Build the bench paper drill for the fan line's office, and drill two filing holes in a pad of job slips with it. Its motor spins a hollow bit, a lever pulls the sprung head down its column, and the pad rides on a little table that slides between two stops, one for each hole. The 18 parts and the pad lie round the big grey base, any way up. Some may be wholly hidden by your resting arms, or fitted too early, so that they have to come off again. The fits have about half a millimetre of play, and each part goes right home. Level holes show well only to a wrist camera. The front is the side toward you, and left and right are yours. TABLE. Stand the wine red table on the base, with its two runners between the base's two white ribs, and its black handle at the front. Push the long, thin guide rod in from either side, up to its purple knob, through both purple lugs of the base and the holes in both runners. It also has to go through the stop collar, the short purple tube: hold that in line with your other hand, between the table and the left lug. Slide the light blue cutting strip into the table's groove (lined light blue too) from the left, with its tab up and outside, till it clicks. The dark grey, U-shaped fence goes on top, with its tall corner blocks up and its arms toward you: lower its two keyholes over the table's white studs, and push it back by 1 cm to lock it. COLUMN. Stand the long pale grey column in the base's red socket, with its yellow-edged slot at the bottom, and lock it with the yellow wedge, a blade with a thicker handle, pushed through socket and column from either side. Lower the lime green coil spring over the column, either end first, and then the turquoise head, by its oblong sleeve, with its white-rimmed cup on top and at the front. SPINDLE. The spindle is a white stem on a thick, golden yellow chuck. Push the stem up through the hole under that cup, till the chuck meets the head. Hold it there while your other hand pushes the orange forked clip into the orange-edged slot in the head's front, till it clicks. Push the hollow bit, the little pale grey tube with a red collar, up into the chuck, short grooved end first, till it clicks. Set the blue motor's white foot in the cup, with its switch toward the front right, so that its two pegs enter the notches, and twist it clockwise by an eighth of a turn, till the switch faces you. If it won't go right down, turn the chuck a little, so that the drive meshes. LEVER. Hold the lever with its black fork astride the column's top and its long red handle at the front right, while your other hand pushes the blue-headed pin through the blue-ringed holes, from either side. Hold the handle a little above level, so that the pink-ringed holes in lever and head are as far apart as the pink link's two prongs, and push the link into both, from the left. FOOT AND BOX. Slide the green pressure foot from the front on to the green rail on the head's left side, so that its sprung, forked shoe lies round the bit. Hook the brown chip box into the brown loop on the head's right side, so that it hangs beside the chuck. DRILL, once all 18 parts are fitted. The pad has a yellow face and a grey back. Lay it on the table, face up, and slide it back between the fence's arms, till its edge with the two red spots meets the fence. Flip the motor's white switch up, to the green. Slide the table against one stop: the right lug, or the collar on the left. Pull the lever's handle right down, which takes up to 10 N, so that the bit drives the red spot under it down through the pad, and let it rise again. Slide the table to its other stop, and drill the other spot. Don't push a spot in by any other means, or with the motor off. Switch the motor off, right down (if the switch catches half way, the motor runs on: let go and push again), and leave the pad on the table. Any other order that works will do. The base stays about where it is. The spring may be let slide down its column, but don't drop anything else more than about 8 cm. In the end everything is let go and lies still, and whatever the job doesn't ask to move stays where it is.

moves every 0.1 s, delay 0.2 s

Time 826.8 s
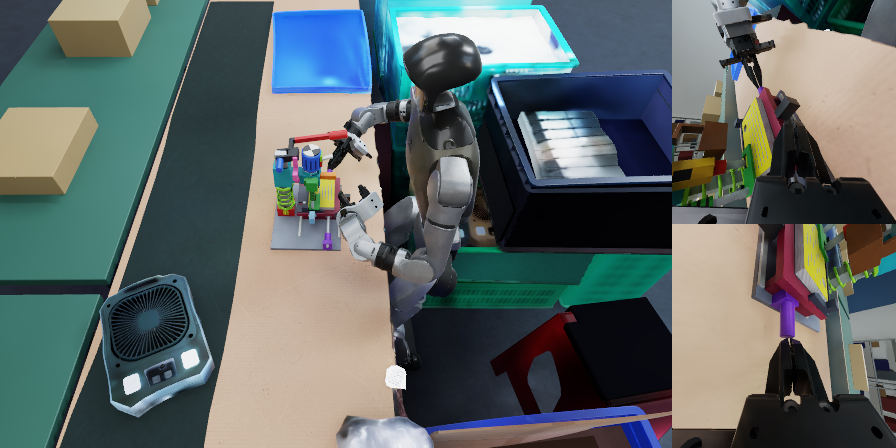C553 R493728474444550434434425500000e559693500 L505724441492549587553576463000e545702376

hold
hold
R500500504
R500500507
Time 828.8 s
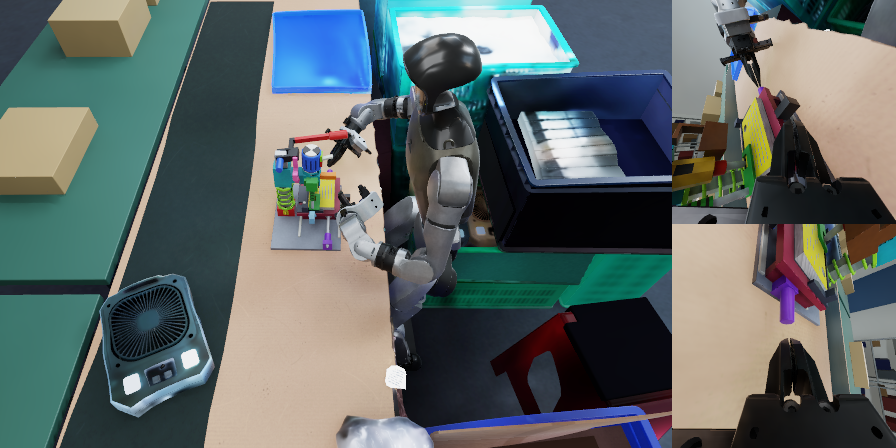C553 R493728478444550434433425500000e557691501 L505724441492549587553576463000e545702376

hold
hold
hold
hold
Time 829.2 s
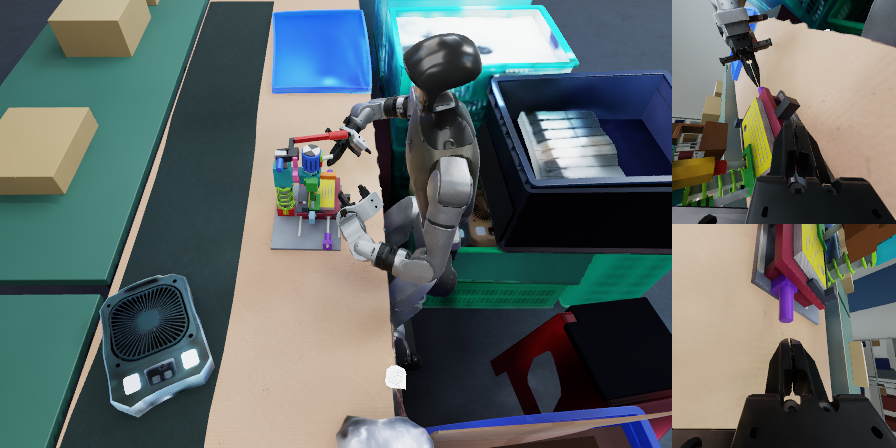C553 R493728478444550434434425500000e557691501 L505724441492549587553576463000e545702376

hold
hold
hold
hold
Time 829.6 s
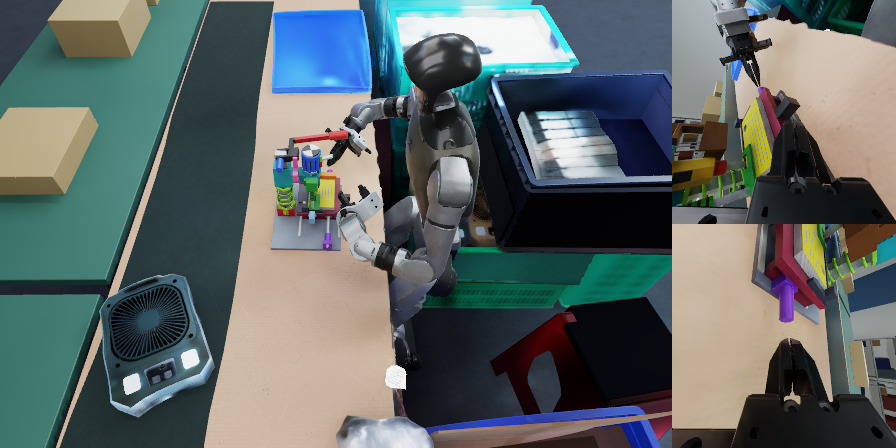C553 R493728479444550434433425500000e557691501 L505724441492549587553576463000e545702376

hold
hold
hold
hold
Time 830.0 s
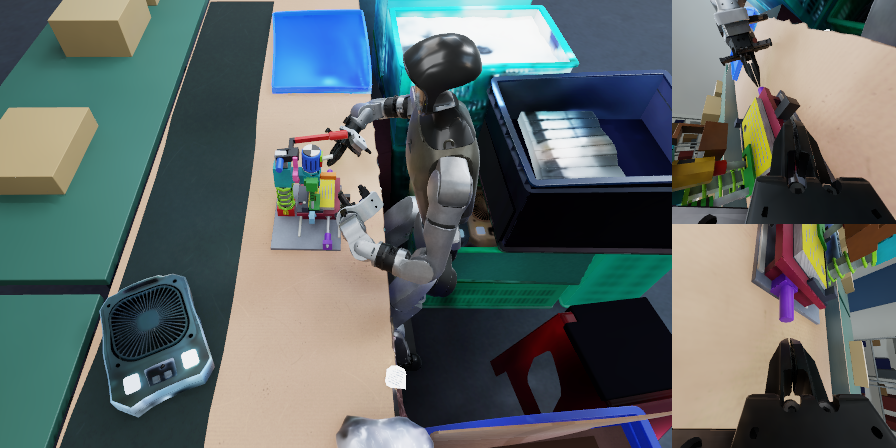C553 R493728479444550434433425500000e557691501 L505724441492549587553576463000e545702376

hold
hold
hold
hold
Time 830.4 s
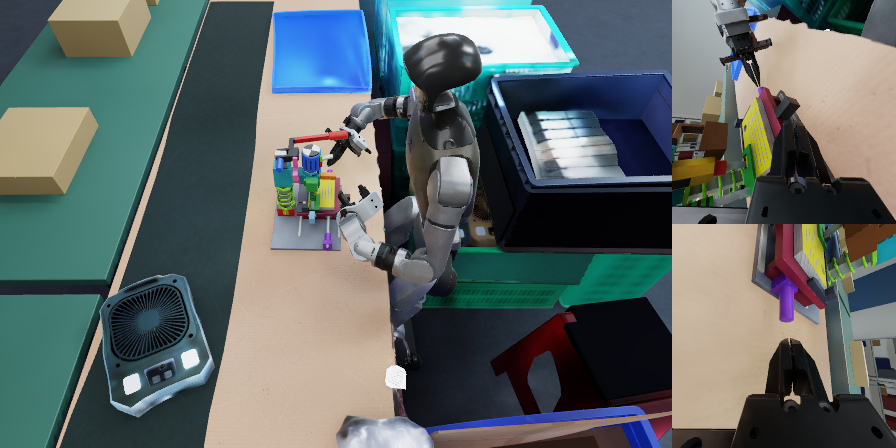C553 R493728479444550434433425500000e557691501 L505724441492549587553576463000e545702376

hold
hold
hold
hold
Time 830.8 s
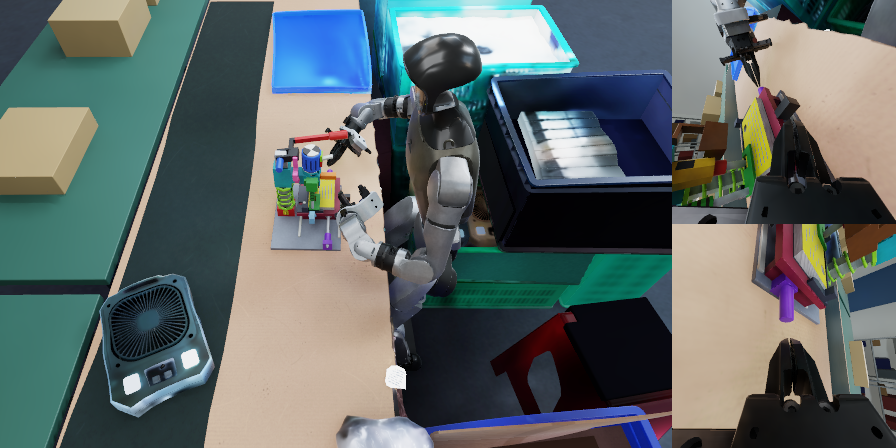C553 R493728479444550434433425500000e557691501 L505724441492549587553576463000e545702376

hold
hold
hold
hold
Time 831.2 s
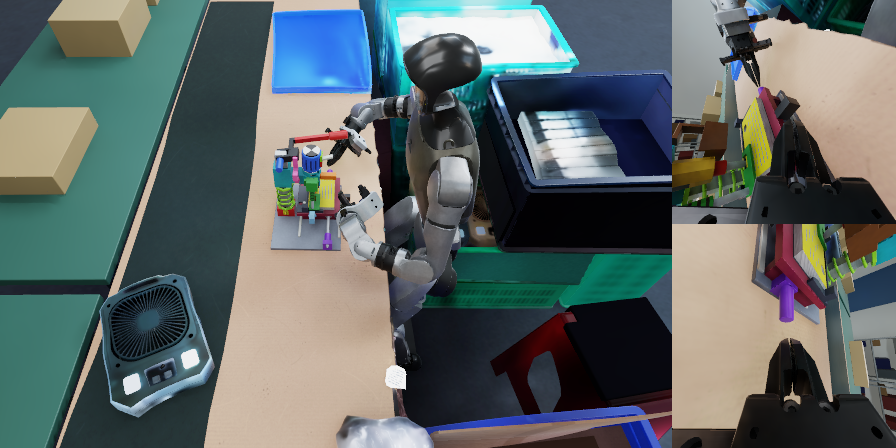C553 R493728479444550434433425500000e557691501 L505724441492549587553576463000e545702376

hold
hold
hold
hold
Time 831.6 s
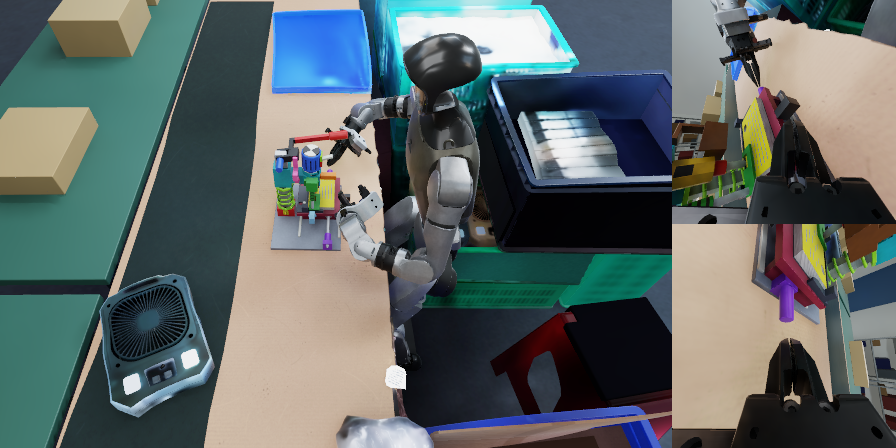C553 R493728479444550434433425500000e557691501 L505724441492549587553576463000e545702376

hold
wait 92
R508482499499498506500
R515463498498496512500
R515446491497494519514
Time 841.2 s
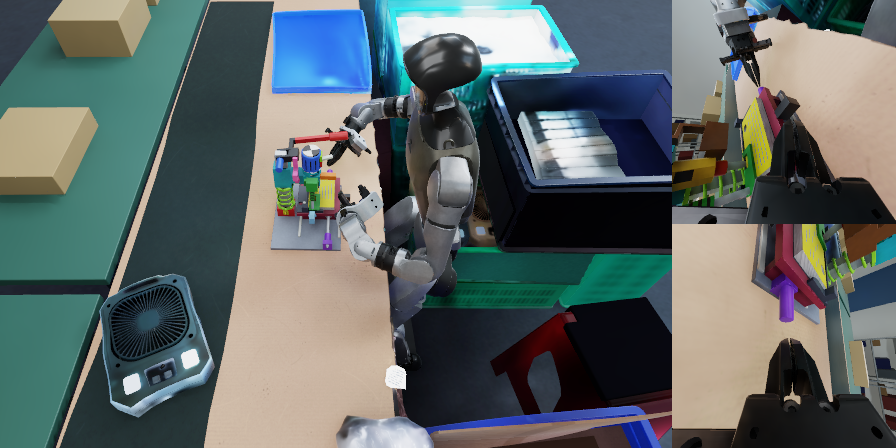C553 R494728479444550434434425499000e559690502 L505724441492549587553576463000e545702376

R511439485496493522509
R510439480496493523513
R509440478496493523507
R508442477496494523513
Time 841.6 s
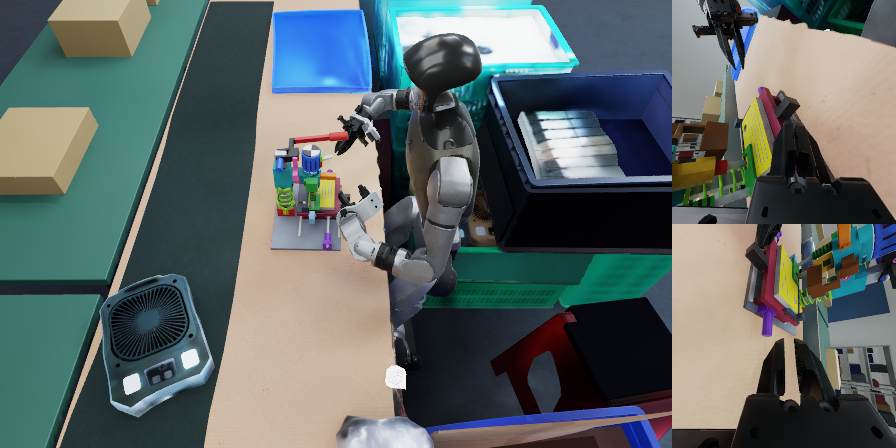C553 R500710475440536428451413497012e567687502 L505724441492549587553576463000e545702376

R509444476496494522510
R508445474496494522514
R507445473496494522510
R504449469496494520505
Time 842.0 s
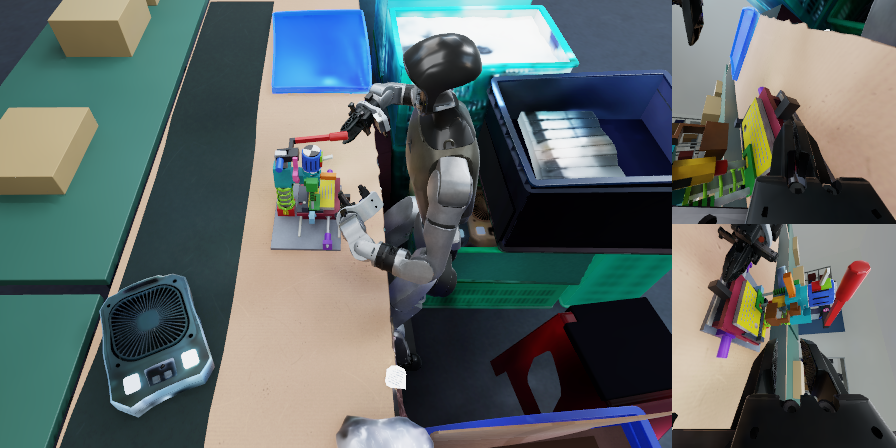C553 R503691467439517422477403497028e570686501 L505724441492549587553576463000e545702376

R501451466496495519500
R500469477497497512500
R500486490498499505500
R500498499
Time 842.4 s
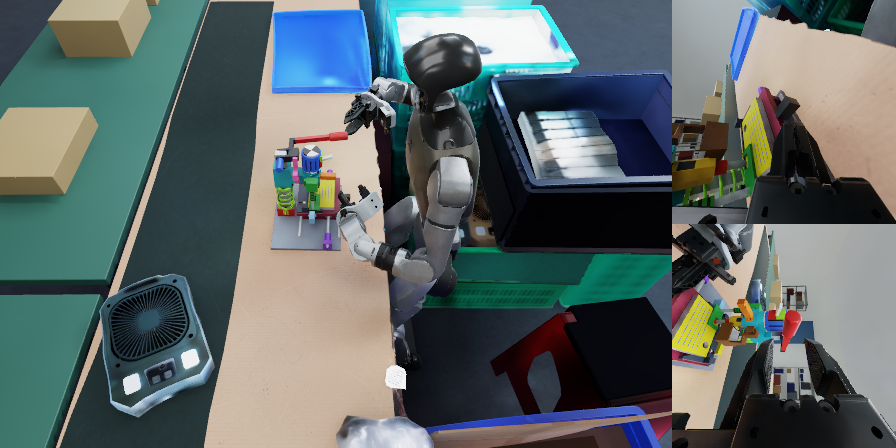C553 R503674456443501418500400499033e569688501 L505724441492549587553576463000e545702376

hold
hold
hold
hold
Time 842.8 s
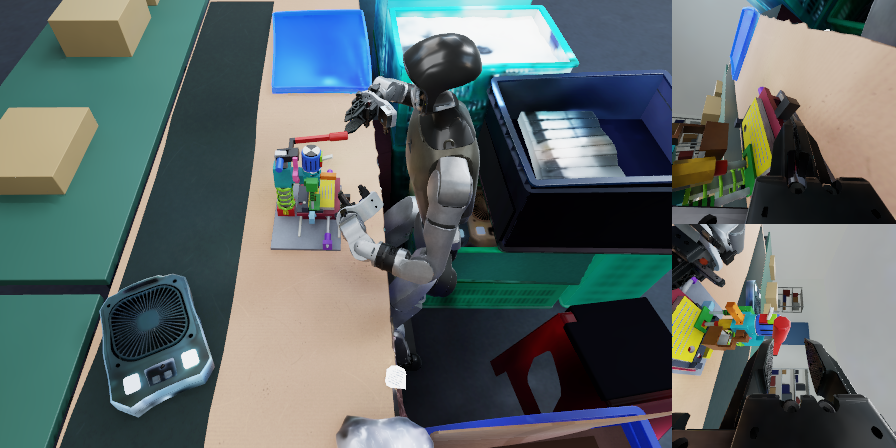C553 R503674456443500418500400499033e569688501 L505724441492549587553576463000e545702376

hold
hold
hold
hold
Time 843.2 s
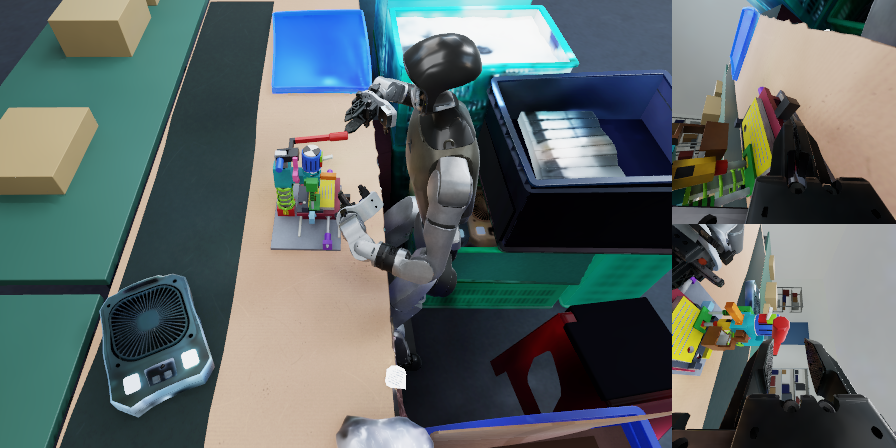C553 R503674456443500418500400500033e569688501 L505724441492549587553576463000e545702376

hold
hold
hold
hold
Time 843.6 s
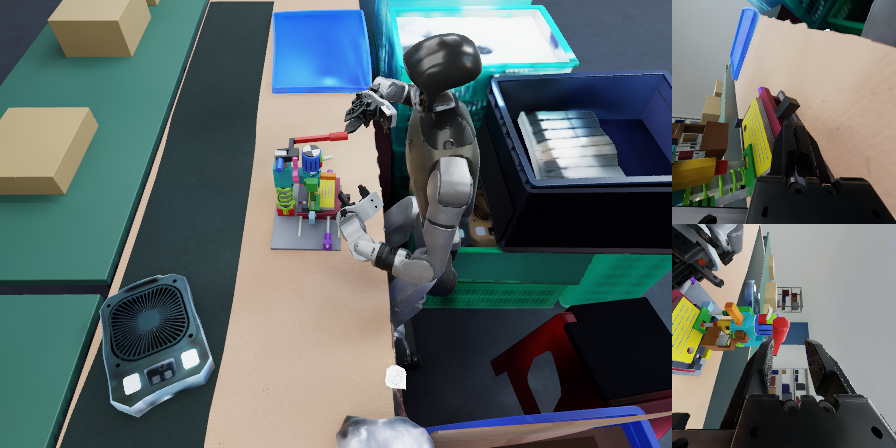C553 R503674456443500418500400500033e569688501 L505724441492549587553576463000e545702376

hold
hold
hold
hold
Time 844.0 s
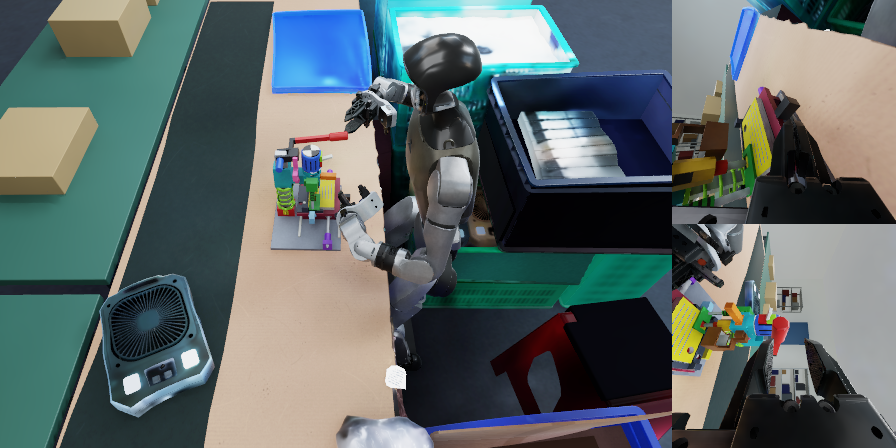C553 R503674456443500418500400500033e569688501 L505724441492549587553576463000e545702376

hold
hold
hold
hold
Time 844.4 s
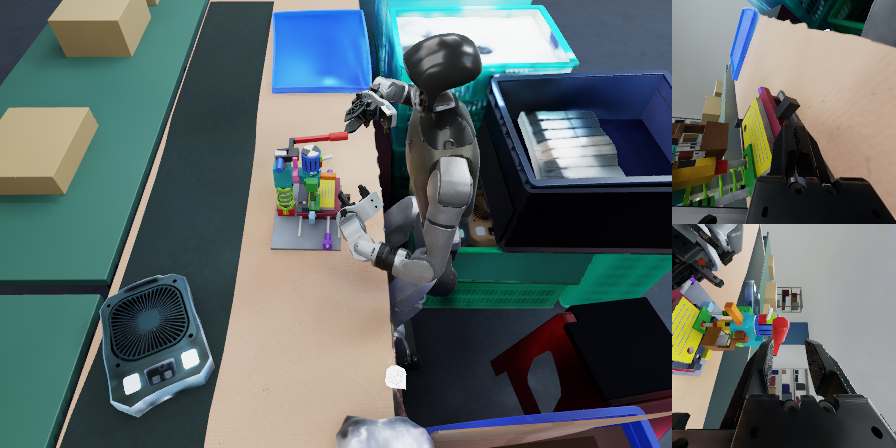C553 R503674456443500418500400500033e569688501 L505724441492549587553576463000e545702376

hold
hold
hold
hold
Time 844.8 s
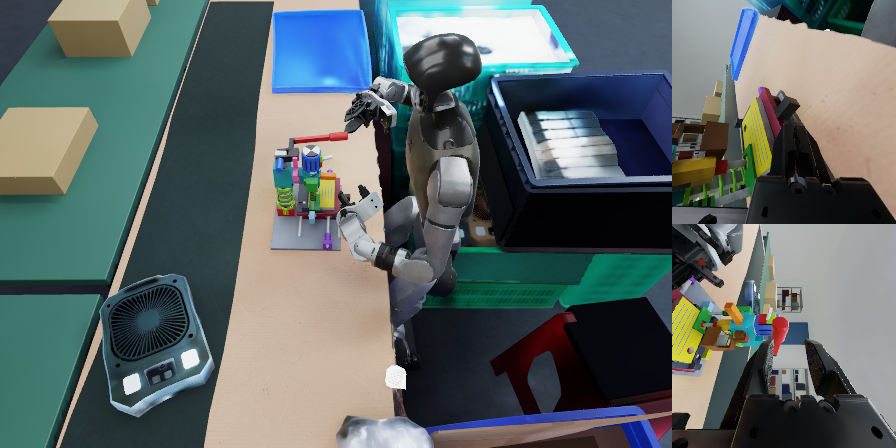C553 R503674456443500418500400500033e569688501 L505724441492549587553576463000e545702376

hold
hold
hold
hold
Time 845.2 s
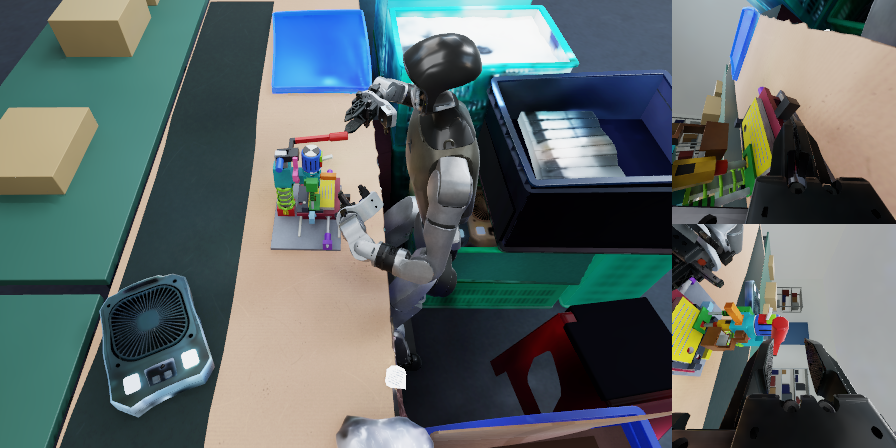C553 R503674456443500418500400500033e569688501 L505724441492549587553576463000e545702376

R494500491
R488500483
R483502477500501500500
R482504476
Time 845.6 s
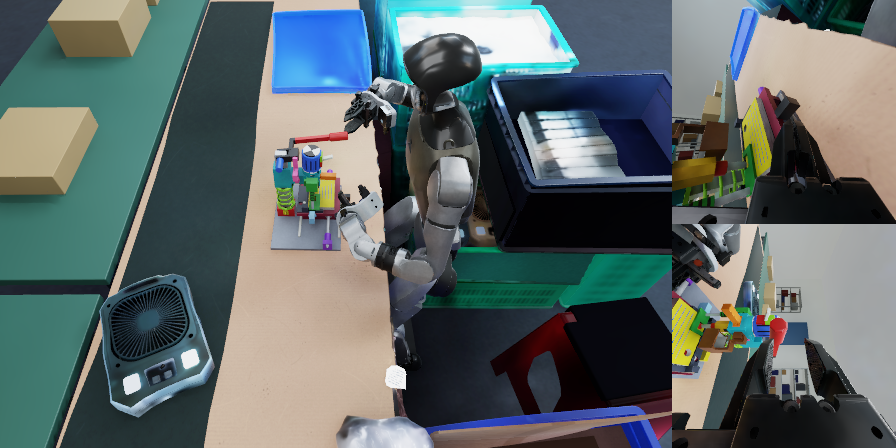C553 R502673454443498418500400502033e568689500 L505724441492549587553576463000e545702376

R489516484
R496527492503501498500
R501532498503500499500
R501533500504500499500
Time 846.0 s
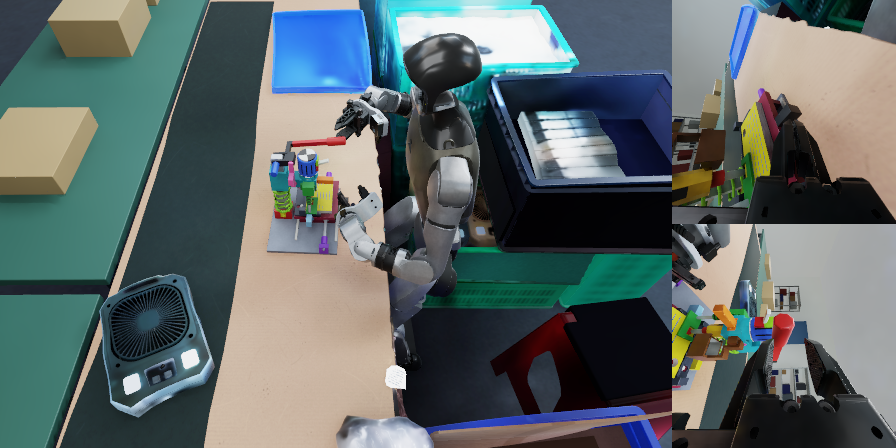C553 R498675448442497419500400503033e562693498 L505724440491549587554576462000e545702376

R501529500504499499500
R500526499504499499500
R499522499503500499500
R499521499503500499500
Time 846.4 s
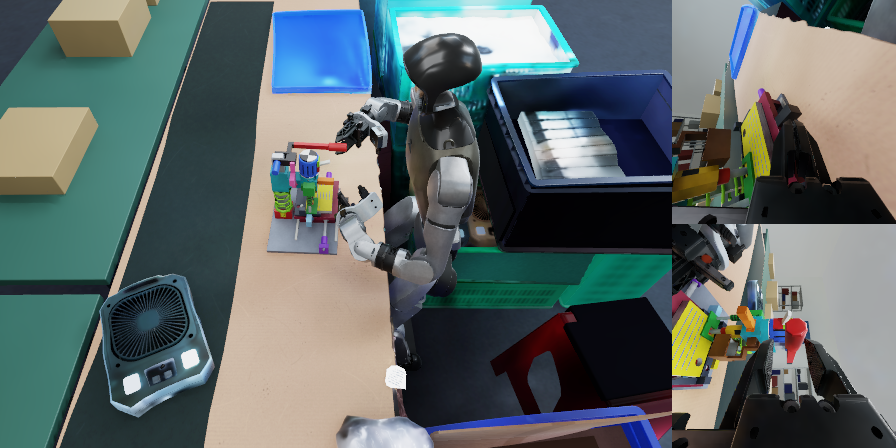C553 R498685448442499419499400502033e565696494 L505724440491549587554576462000e545702376

R498521500503500499500
R498521500504500498500
R498516499503499499500
R498514499503499499500
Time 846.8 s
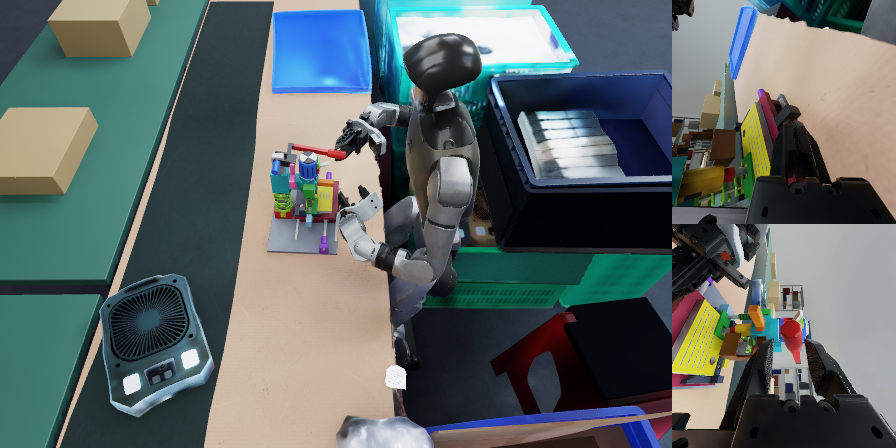C553 R497690448441500419499400502033e565697492 L505724440491549586554576462000e545702376

R498514499
R498514499503500499500
R499512499503500499500
R499513500504500498500
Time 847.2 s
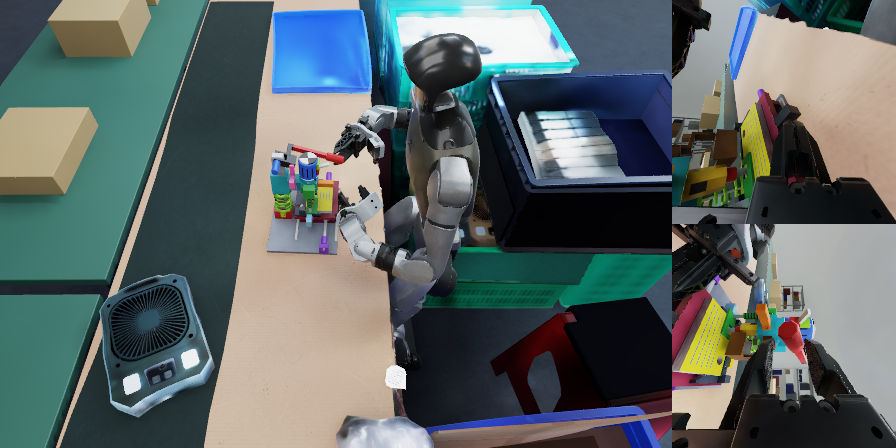C553 R497692448442498419499400503033e564698491 L505724440491549586553576462000e545702376

R499514500504500498500
R498515500504500497500
R498517500505500497500
R498518500505500497500
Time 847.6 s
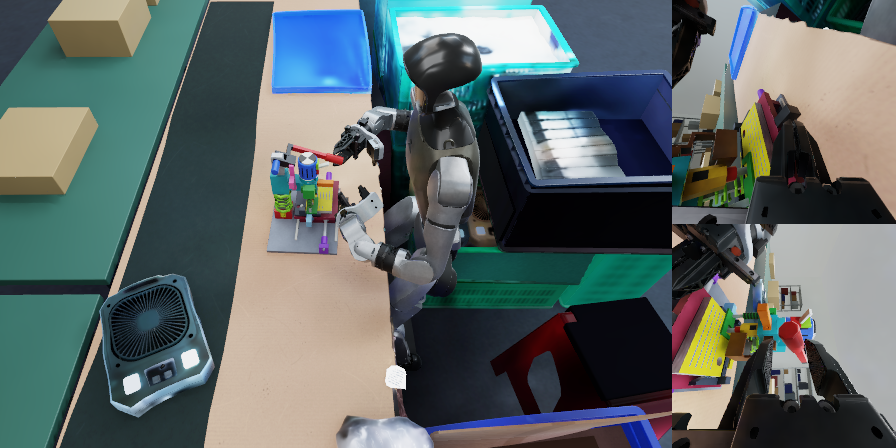C553 R496693448442496419501400504034e564699490 L505724440491549586553576462000e545702376

R499517500506500496500
R500516500506500496500
R500516500507500496500
R500515500507500496500
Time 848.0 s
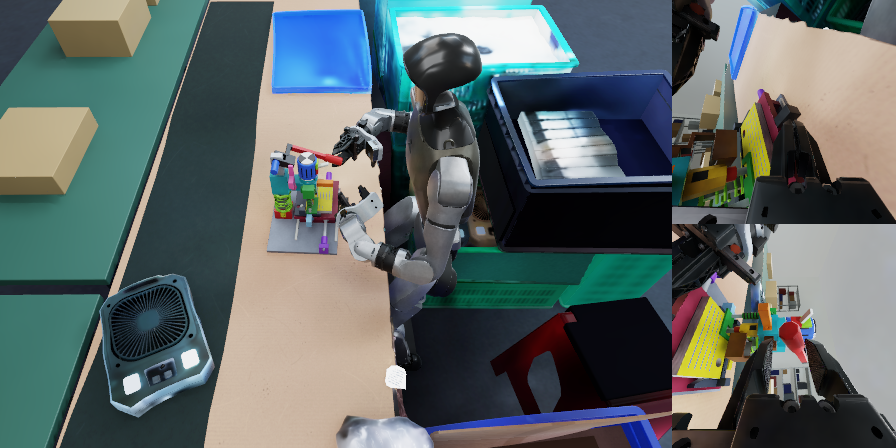C553 R496693448442495419501400505034e563699490 L505724440491549586553576462000e545702376

R500516500507500496500
R500515500506500496500
R500515500506500496500
R500515500506500496500
R500515500506500496500
R500515500506500496500
R500515500506500496500
R500515500506500496500
R500515500507500496500
R502504499505499497500
R503492498503499499500
R505483498503499499500
R507473498
R505468499
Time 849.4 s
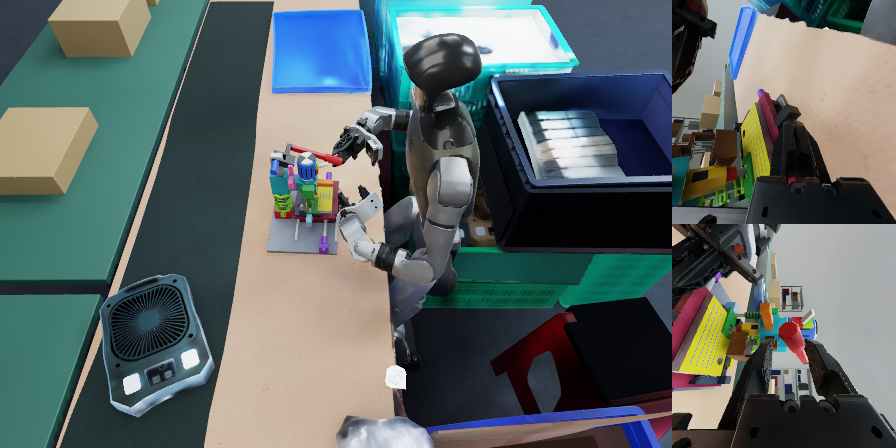C553 R497692448442499418499400501034e564698492 L505724440491549587553576462000e545702376

R504465499
R501466499
R500466499
R498470499
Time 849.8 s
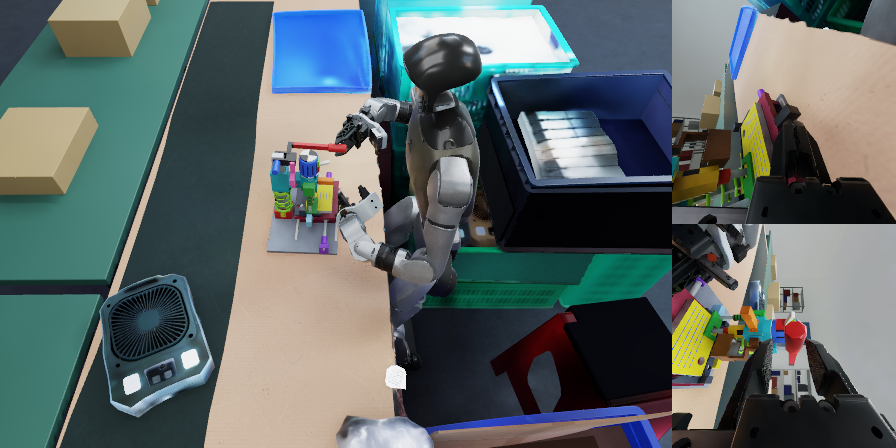C553 R498681447443500418499400501034e563695496 L505724440491549587553576462000e545702376

R498475500
R498481500
R498484500
R498489500
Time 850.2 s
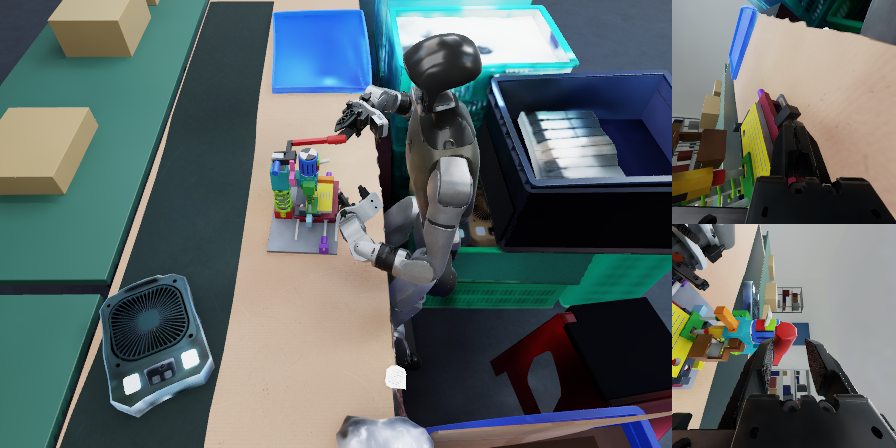C553 R497673447443500418499400501034e561693499 L505724440491549587553576462000e545702376

R499493500
R499499500
R500502500
R500504500
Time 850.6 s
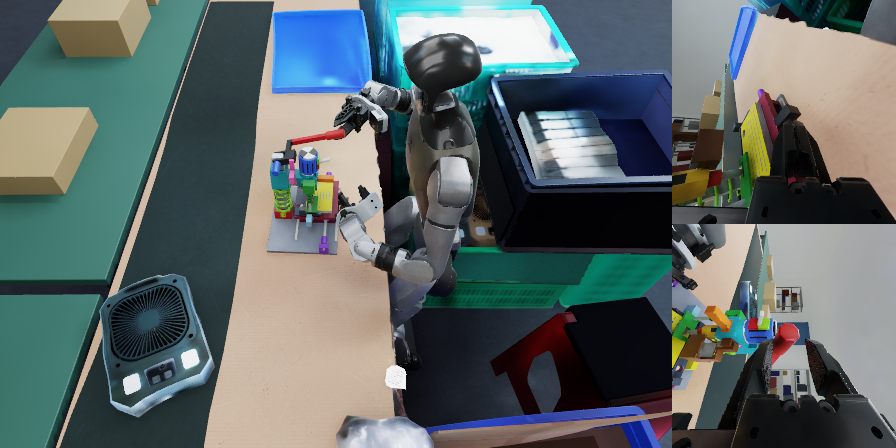C553 R497670447443500418499400501034e560692500 L505724440491549587553576462000e545702376

R499507501
R498507501
R498505501
R499503500
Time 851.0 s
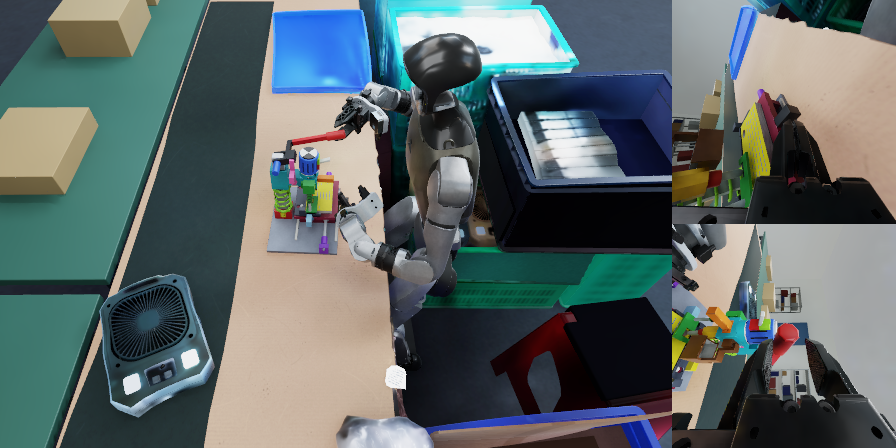C553 R497672447443499418499400502034e560692500 L505724440491549587553576462000e545702376

R499502500
R498502500
hold
hold
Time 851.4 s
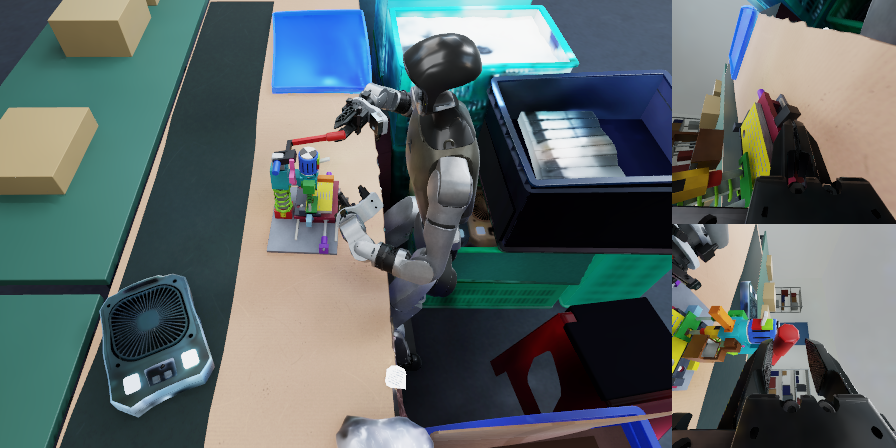C553 R497672447443499418499400501034e560692500 L505724440491549587553576462000e545702376

hold
hold
hold
hold
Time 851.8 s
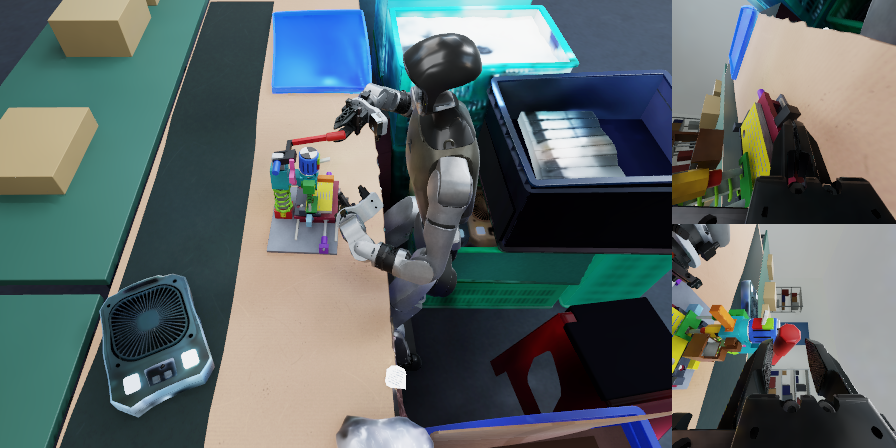C553 R497672447443499418500400501034e560692500 L505724440491549587553576462000e545702376

hold
hold
hold
hold
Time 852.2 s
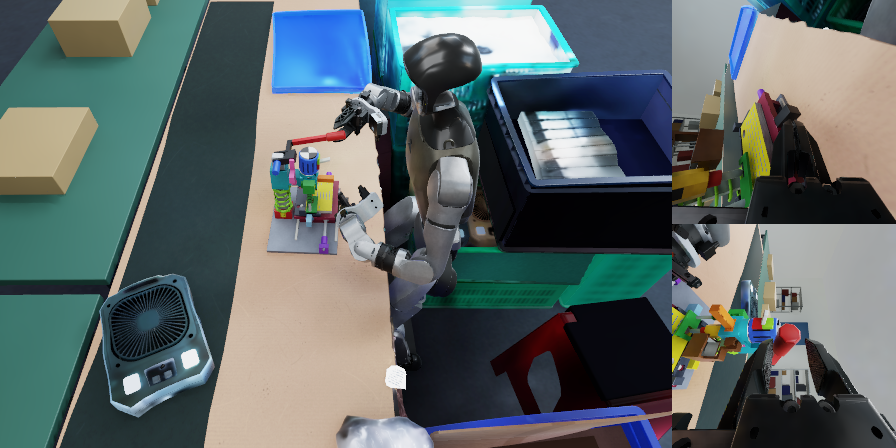C553 R497672447443499418500400501034e560693500 L505724440491549587553576462000e545702376

hold
hold
hold
hold
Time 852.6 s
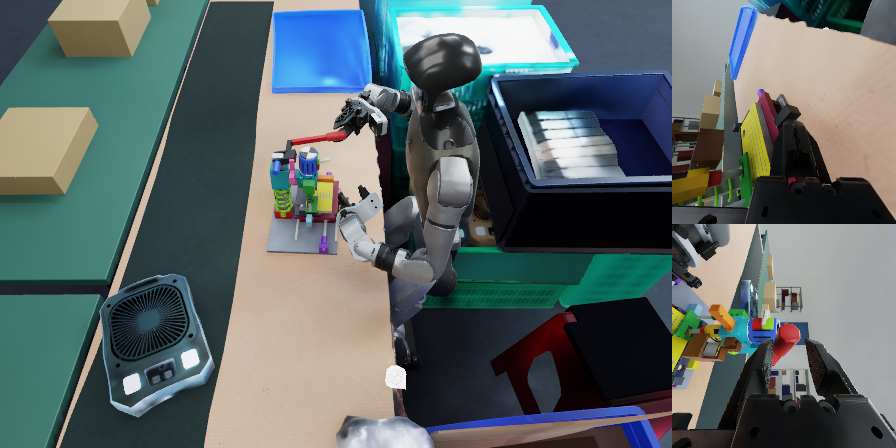C553 R497672447443499418500400501034e560693500 L505724440491549587553576462000e545702376

hold
hold
hold
hold
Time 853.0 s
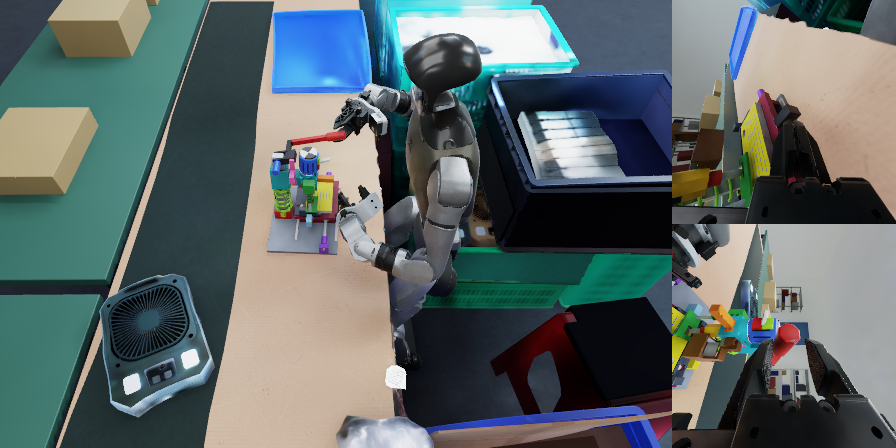C553 R497672447443499418500400501034e560693500 L505724440491549587553576462000e545702376

hold
hold
hold
hold
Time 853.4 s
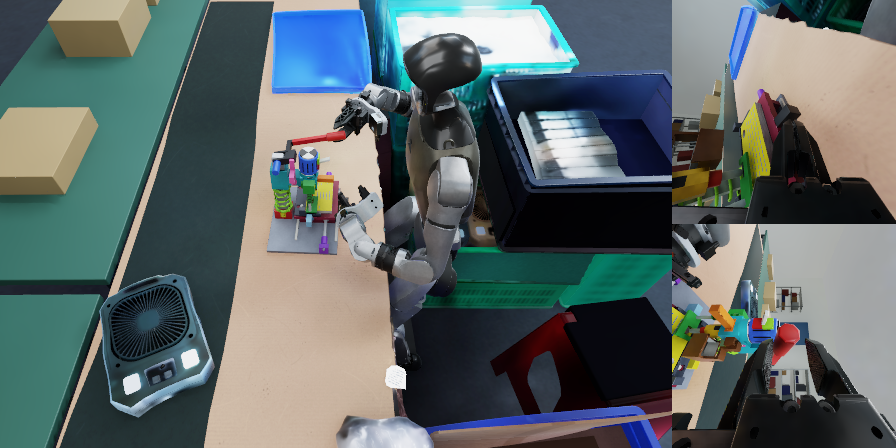C553 R497672447443499418500400501034e560693500 L505724440491549587553576462000e545702376

hold
hold
hold
hold
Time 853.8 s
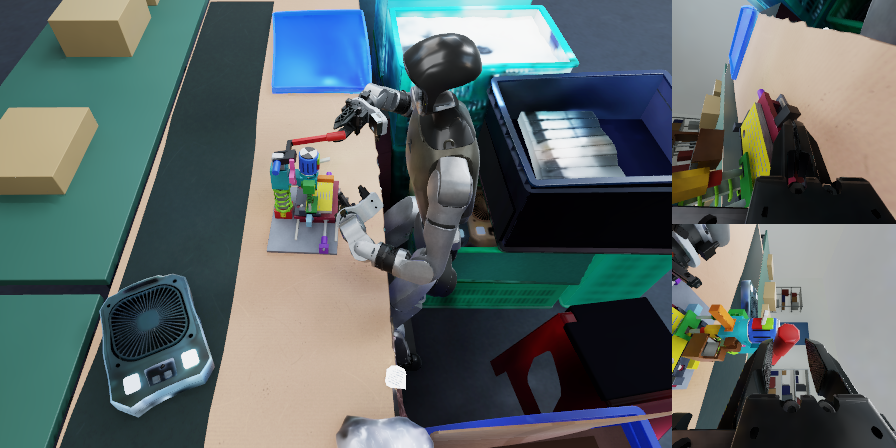C553 R497672447443499418500400501034e560693500 L505724440491549587553576462000e545702376

hold
hold
hold
hold
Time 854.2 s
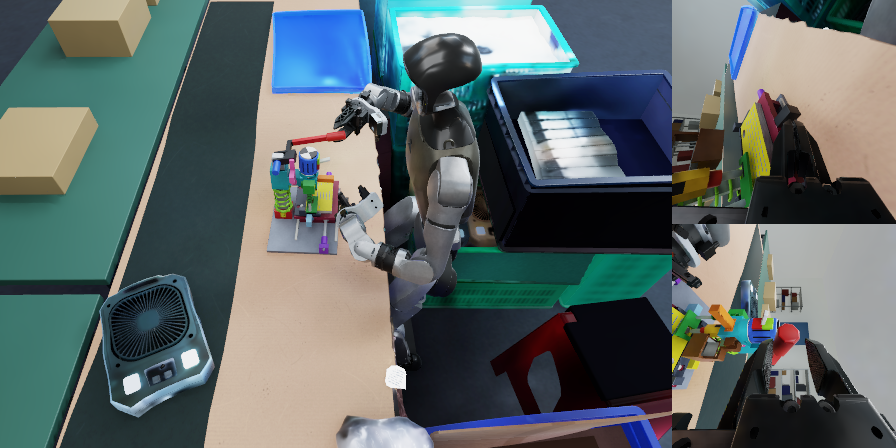C553 R497672447443499418500400501034e560693500 L505724440491549587553576462000e545702376

hold
hold
hold
hold
